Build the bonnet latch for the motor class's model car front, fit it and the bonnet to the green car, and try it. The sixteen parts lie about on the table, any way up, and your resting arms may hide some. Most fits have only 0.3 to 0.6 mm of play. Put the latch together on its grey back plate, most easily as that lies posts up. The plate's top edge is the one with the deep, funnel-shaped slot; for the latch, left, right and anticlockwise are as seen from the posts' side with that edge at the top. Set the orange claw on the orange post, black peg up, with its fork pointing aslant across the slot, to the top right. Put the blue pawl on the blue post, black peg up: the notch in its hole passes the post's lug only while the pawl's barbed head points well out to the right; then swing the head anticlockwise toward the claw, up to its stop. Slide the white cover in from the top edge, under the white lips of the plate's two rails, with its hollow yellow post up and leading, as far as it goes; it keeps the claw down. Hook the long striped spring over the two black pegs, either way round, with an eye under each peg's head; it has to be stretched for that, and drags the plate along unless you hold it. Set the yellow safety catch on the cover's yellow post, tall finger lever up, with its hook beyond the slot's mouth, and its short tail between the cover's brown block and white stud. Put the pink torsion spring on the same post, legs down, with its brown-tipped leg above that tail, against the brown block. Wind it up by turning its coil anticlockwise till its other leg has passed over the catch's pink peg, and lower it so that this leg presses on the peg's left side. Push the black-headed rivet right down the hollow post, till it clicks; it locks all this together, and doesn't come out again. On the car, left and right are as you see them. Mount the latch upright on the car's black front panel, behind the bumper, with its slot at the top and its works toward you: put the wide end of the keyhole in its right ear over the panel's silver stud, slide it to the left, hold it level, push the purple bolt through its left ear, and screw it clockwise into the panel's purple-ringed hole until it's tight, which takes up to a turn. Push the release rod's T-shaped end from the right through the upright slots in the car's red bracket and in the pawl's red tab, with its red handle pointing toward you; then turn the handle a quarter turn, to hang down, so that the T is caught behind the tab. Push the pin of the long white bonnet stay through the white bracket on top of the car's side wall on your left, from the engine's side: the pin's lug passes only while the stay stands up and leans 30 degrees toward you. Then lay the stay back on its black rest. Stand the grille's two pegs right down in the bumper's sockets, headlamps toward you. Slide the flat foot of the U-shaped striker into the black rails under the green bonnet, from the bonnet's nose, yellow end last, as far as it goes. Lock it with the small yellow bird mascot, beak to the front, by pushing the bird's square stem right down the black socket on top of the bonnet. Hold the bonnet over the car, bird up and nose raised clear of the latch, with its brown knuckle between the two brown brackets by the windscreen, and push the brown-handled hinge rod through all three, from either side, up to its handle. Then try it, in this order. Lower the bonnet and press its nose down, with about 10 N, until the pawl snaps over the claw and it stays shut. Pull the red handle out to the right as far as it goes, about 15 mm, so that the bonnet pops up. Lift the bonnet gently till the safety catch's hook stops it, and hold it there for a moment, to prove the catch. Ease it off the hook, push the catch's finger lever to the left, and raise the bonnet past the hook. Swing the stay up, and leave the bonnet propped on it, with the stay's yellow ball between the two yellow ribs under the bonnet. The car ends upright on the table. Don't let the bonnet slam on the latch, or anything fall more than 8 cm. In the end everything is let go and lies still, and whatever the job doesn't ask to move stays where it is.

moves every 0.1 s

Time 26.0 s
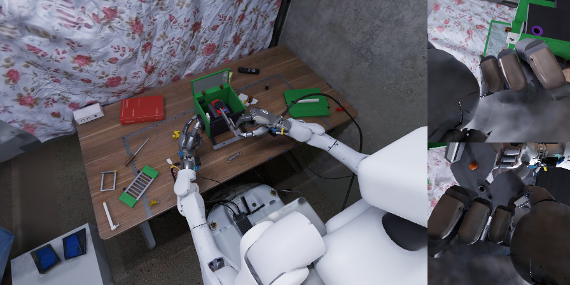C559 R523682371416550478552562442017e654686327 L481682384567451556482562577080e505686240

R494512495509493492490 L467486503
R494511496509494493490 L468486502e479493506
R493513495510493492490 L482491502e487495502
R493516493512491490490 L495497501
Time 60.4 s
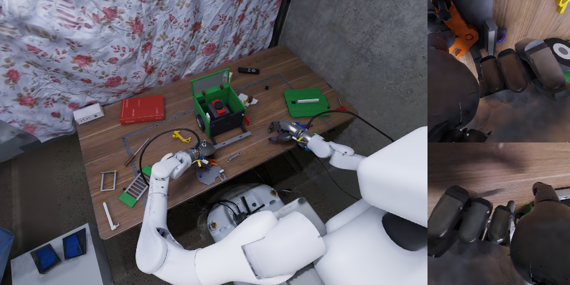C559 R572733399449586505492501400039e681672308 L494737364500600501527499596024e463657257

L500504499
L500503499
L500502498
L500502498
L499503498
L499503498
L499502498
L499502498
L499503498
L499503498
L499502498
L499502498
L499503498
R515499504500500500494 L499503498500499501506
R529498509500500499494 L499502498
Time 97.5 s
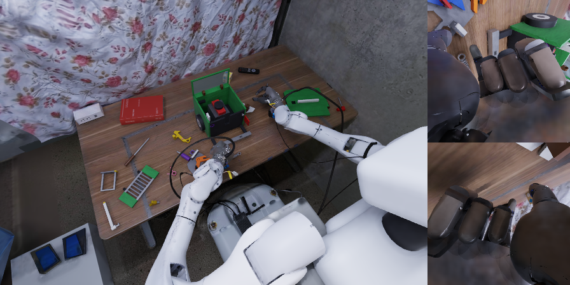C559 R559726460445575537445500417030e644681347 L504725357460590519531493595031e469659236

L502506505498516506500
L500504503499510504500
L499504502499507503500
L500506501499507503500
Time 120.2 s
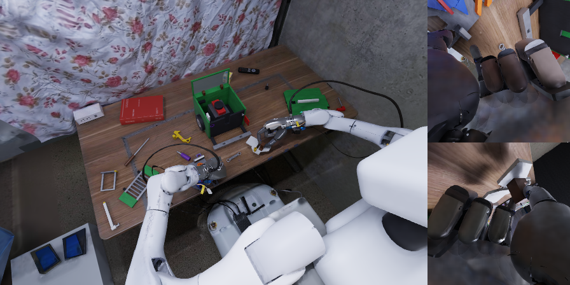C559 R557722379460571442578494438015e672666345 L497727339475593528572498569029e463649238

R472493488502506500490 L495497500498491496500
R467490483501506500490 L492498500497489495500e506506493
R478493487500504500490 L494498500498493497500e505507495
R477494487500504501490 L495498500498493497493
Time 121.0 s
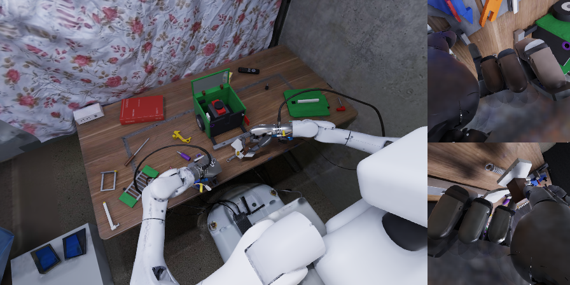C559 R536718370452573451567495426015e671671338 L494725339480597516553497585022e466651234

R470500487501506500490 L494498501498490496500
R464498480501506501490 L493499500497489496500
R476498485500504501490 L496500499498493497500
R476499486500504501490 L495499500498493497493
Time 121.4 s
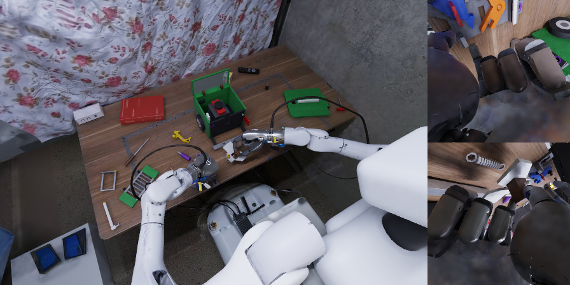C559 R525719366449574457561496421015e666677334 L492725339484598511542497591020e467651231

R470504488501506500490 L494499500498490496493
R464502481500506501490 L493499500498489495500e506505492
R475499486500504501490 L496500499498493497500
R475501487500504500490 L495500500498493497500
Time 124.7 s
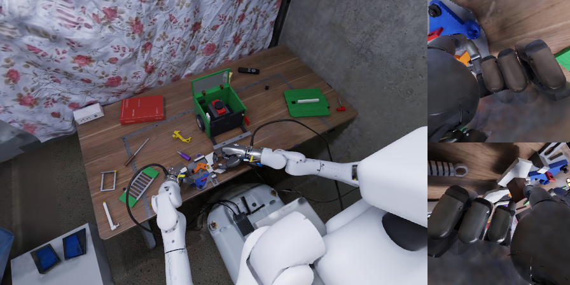C559 R501729355443575467548498412015e647689325 L474731338540591492437534570000e487666218

L502509501499501503500
L502508501499501503500
L501506501
L500506501
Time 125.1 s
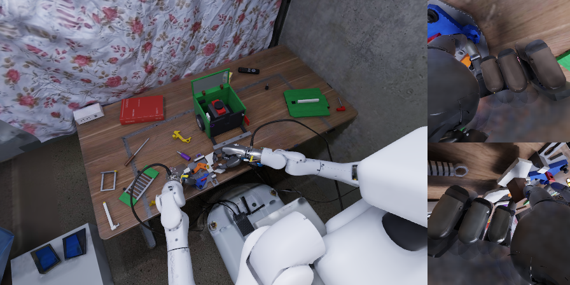C559 R501729355443575467548498412015e647689325 L475734339537592491436533570000e487666219

L499506500
L499507499
L500507498
L500507496
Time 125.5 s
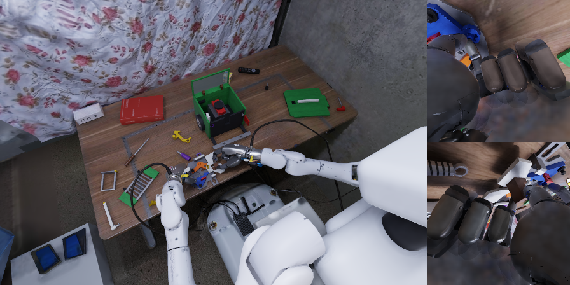C559 R501729355443575467548498412015e647689325 L474734340537593492437531571000e486667219

L500507496
L500507495
L500507495
L500507495
L500507495
L500507495
L500507495
L500507495
L500507495
L500507495
L500507495
R501501503499501502490 L500507495
R502501506499502504490 L500507495
R504503507499502504490 L500507495
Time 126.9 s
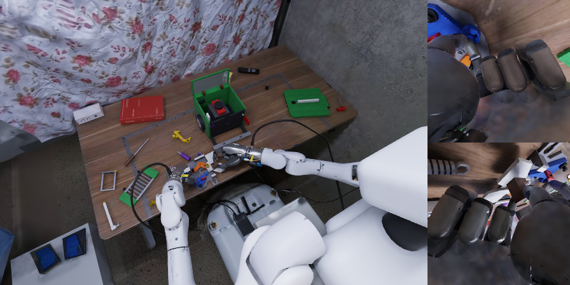C559 R501728356440573467547499412015e647689324 L474734340537593492437531571000e486667219

R505504506498502504490 L500507495
R504503505 L500507495
R503503503 L500507495
L500507495
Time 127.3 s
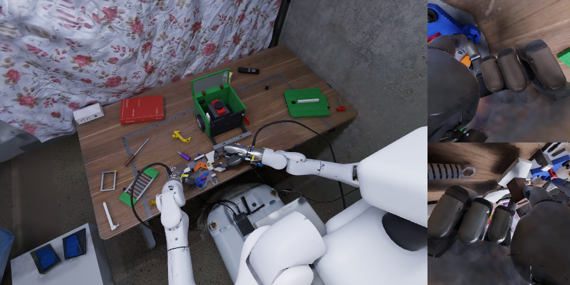C559 R502729358437570467546499411015e648689324 L474734340537593492437531571000e486667219

L500507495
L500507495
L500507495
L500507495
L500507495
L500507495
L500507495
L500507495
L500507495
L500507495
R498500498 L500507495
R496499497500499500490 L500507495
R496500496 L500507495
R496500497 L500507495
R496499498 L500507495
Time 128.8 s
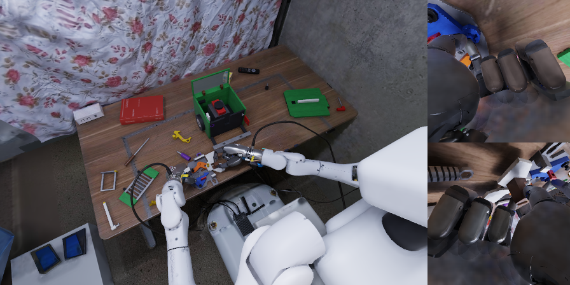C559 R502729357438570466546499411015e648689324 L474734340537593492437531571000e486667219

R496499499 L500507495
R497498499 L500507495
R497498499 L500507495
R497499498 L500507495
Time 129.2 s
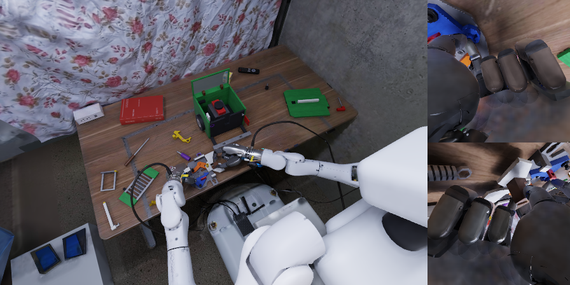C559 R501729357438570466546499411015e647689324 L474734340537593492437531571000e486667219

R497499498 L500507495
R496499498 L500507495
R495499498 L500507495
R496499498 L500507495
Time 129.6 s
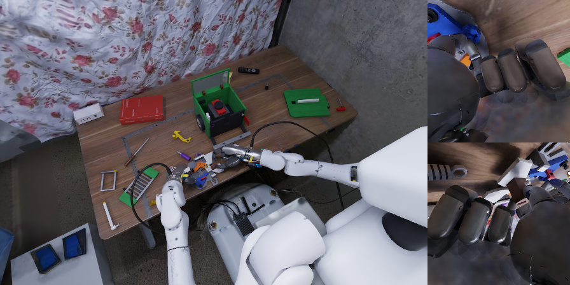C559 R500729356438570466547499412015e646690323 L474734340537593492437531571000e486667219

R498500499 L500507495
L500507495
L500507495
L500507495
L500507495
L500507495
L500507495
L500507495
L500507495
L500507495
L500507495
L500507495
R496499498 L500507495
R493499497 L500507495
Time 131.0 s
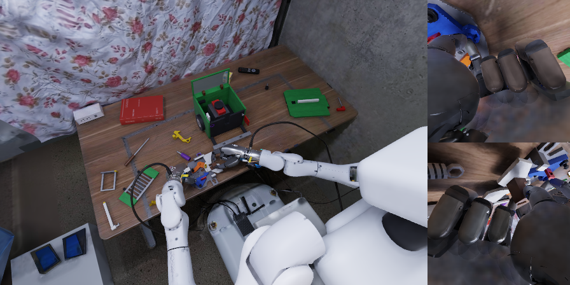C559 R499729356438570466546499411015e645690323 L474734340537593492437531571000e486667219

R495499497 L500507495
R497500498 L500507495
R498500498 L500507495
R498500499 L500507495
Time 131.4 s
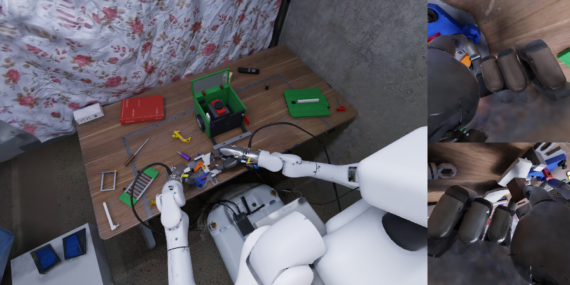C559 R497729355438570466547499412015e644690323 L474734340537593492437531571000e486667219

R497500500 L500507495
R497500499 L500507495
R498499498 L500507495
R498499498 L500507495
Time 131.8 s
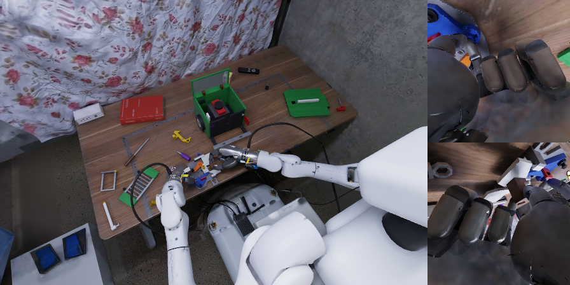C559 R496729354438571466547499412015e643690323 L474734340537593492437531571000e486667219

R497500498 L500507495
R496500498 L500507495
R496499498 L500507495
R498499499 L500507495
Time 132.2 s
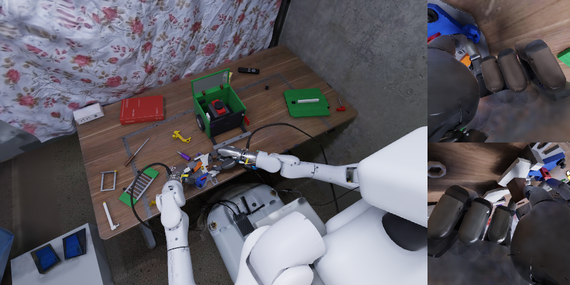C559 R495729354438570466547499412015e642691323 L474734340537593492437531571000e486667219

L500507495
L500507495
L500507495
L500507495
L500507495
L500507495
L500507495
L500507495
L500507495
L500507495
L500507495
L500507495
R497500498 L500507495
R494500497 L500507495
R492500496 L500507495
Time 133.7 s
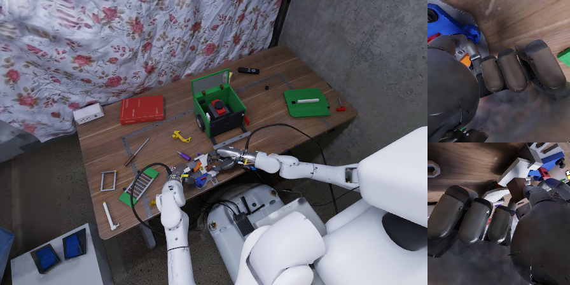C559 R494729353438570466547499412015e641691323 L474734340537593492437531571000e486667219

R492500496 L500507495
R492500496 L500507495
R493500496 L500507495
R495500497 L500507495
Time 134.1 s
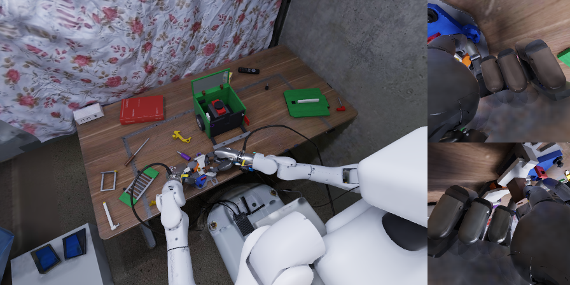C559 R491729352438570466547499412015e639691322 L474734340537593492437531571000e486667219

R495500497 L500507495
R494500496 L500507495
R495500497 L500507495
R497500498 L500507495
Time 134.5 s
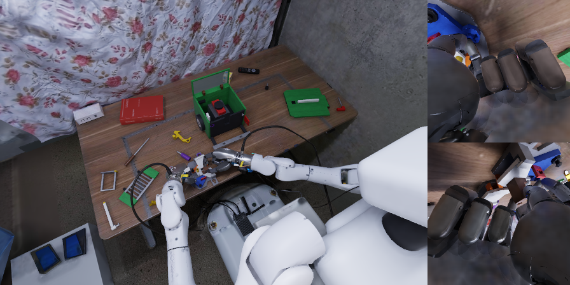C559 R489729351438570466547499411015e637691322 L474734340537593492437531571000e486667219

L500507495
L500507495
L501507495
L501507495
L500507495
L500507495
L501507495
L501507495
L501507495
L501507495
L501507495
L501507495
R500500499500499500516 L501507495
R500500499500499500516 L501507495
R500500500500500500511 L501507495
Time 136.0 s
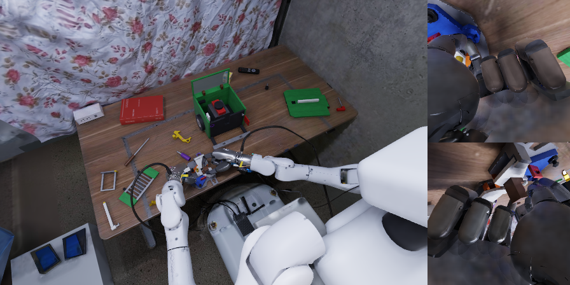C559 R489728350438570466547499412026e637691322 L474734340537593492436531571000e486667219

R501501503 L501507495
R502501503 L501507495
R502502503 L501507495
R502502503 L501507495
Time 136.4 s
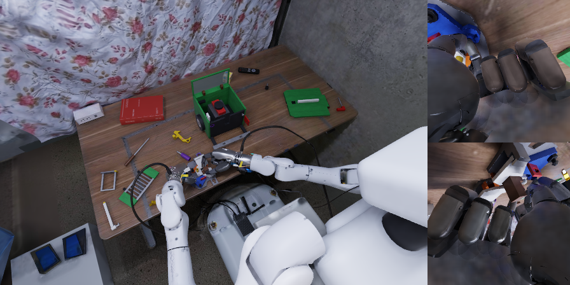C559 R488728350437570466547499412027e637691322 L474734340537593492436531571000e486667219

R502503503 L501507495
R503503503 L501507495
R510493508 L501507495
R518483513 L501507495
R512474520 L501507495
R502471522 L501507495
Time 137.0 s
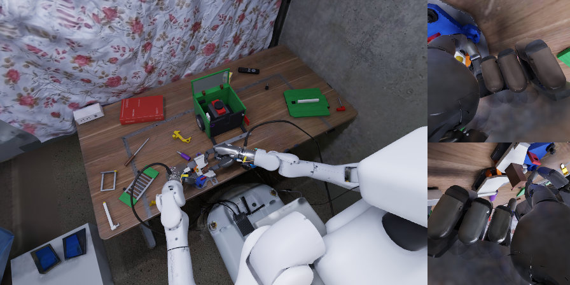C559 R492721353438570465548498412027e640691324 L474734340537593492436531571000e486667219

R497469522 L501507495
R493462526 L501492495
R490455529 L502477495
R488449532 L511463506502501502514
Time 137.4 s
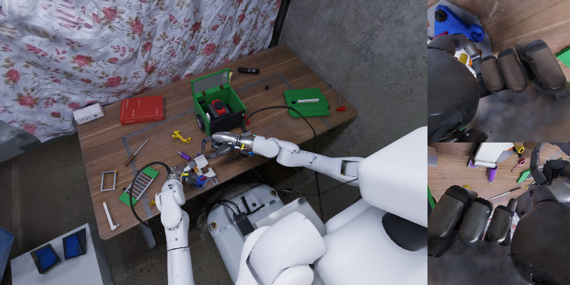C559 R488706361438571465548498412027e635690330 L476729339537592491436533570001e486666218

R488449533 L519457515505502503507
R489456529 L528469518505503503508
R491462525 L528481519505503503507
R493466522 L532487520505504502500
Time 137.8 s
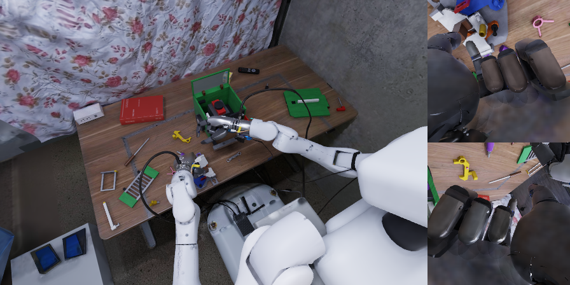C559 R484690370438570465548498412027e628687338 L486718346533594496438525574010e486667219

R496478516 L520492513503502501500
R499491510 L520495513504502501509
R502501505 L525498517505503502509
R502502504 L534498520505504502505
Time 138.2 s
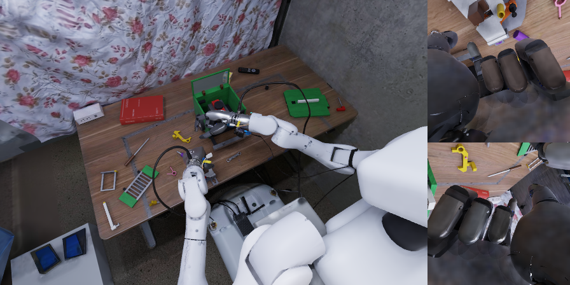C559 R483686372438570466547499412027e626686340 L495716352530595500439519577018e487670222

R502502504 L522498513503502501500
R502502504 L522501513503502501508e499504509
R502502504 L525505517504503503508e501507511
R502502504 L533508519505504503500
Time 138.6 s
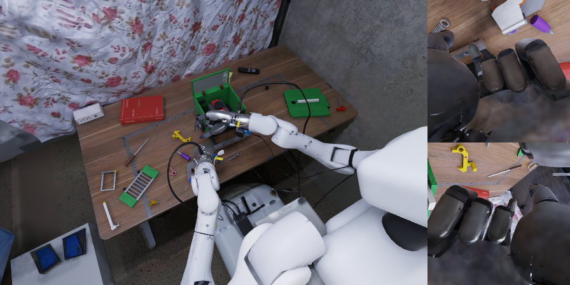C559 R483686372438570466547499412027e626686341 L504717358527596505441512580025e488673227

R502502504 L522505512503502501500
R502501503 L521509511502502501500
R501501501 L523513516504503502500
L529516516504503501500
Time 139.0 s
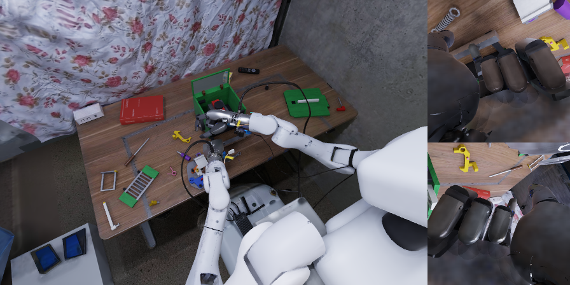C559 R483686373438570466547499412027e626686341 L513720364524597509444506582025e491677231

L520512510502502501500
L514512507502502501500
L510514507
L511515505501501500500
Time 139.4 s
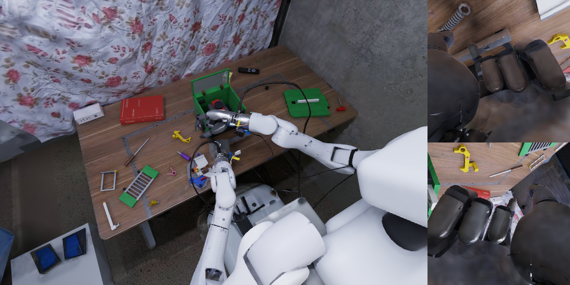C559 R483686373438570466547499412027e626686341 L518725367523597511445503583025e494680233

L509511505
L507509504501501501500
L505507504
L505507503
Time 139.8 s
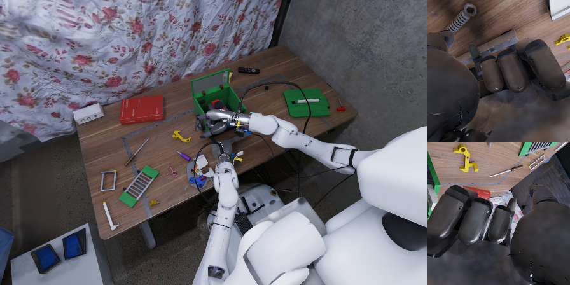C559 R483686373438570466547499412027e626686341 L521729369523597513446502584025e496681234

L504506503
L505506502501501500500
L505506503
L503505501
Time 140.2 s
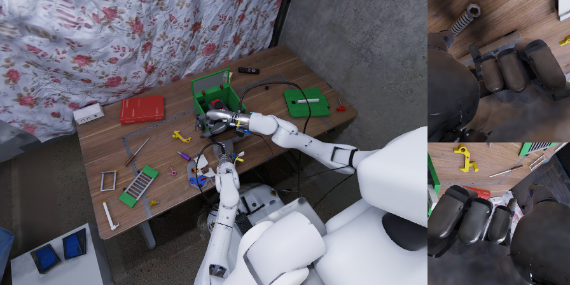C559 R483686373438570466547499412027e626686341 L523731370523596513446501584025e497682235

L501502500
hold
hold
L501507501
L502512501
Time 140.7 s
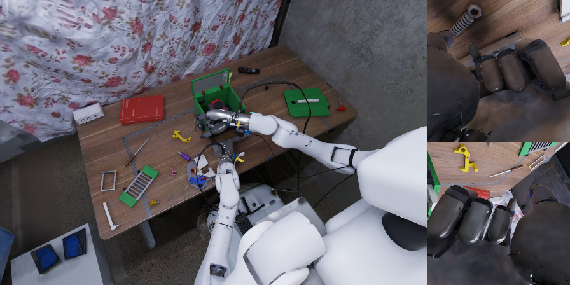C559 R483686373438570466547499412027e626686341 L523732370523596514446501584025e497682235

L503514501500500499500
L502511501
L502509500500500499500
L502505500
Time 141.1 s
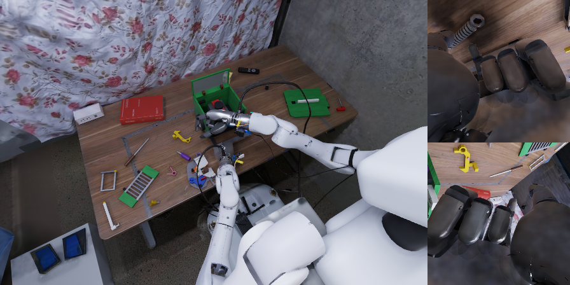C559 R483686373438570466547499412027e626686341 L523736371523596514446501584025e498683235

L502505500
L502507501
L502508501
L502506501
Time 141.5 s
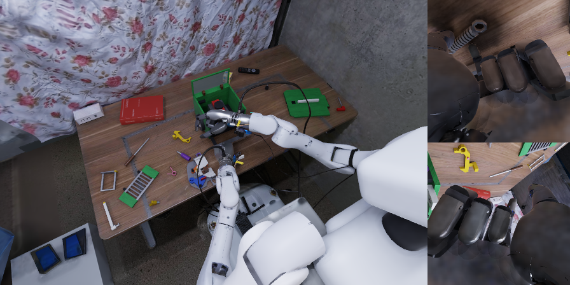C559 R483686373438570466547499412027e626686341 L524739371524596514446501584025e499683236

L502503500
hold
L501501500500501500473
L501501500500501500473
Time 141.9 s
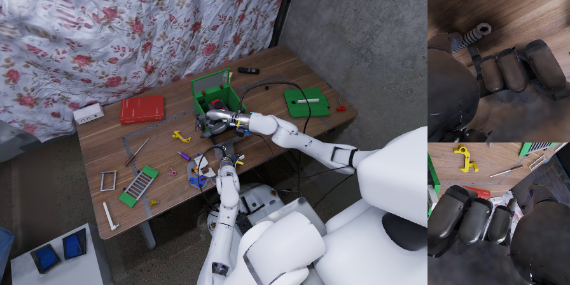C559 R483686373438570466547499412027e626686341 L524739371524596514447501585010e499683236

L500500500500500500492
L499500500500500500492
L499501500499500500492
hold
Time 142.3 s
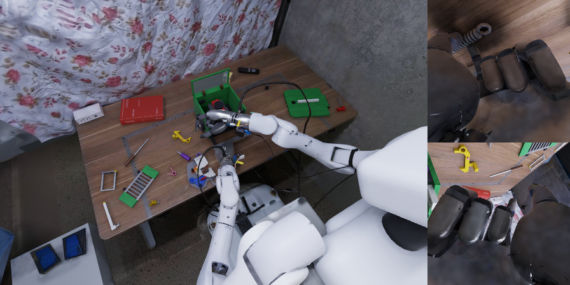C559 R483686373438570466547499412027e626686341 L524739371524596513447502585010e499683236

hold
hold
hold
R513505505497499501500 L501491500500499499492
R527510510494499502500 L502482501501499498492
